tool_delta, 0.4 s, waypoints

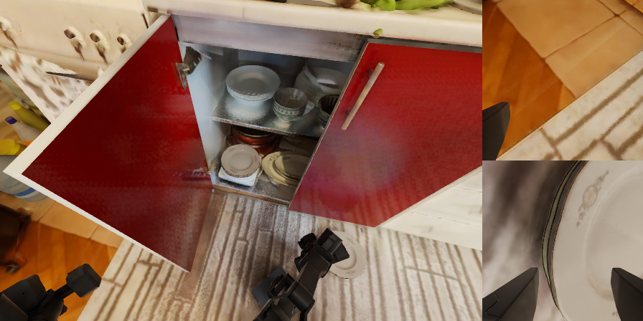R 324 850 142, 50 85 14, 81 -52 26, 40. L -445 572 42, -45 65 61, 80 0 60, 86. Camera 856, 0 81 58, 100 0 0

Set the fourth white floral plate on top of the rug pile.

R501510483499500500499 L500499500500500500500
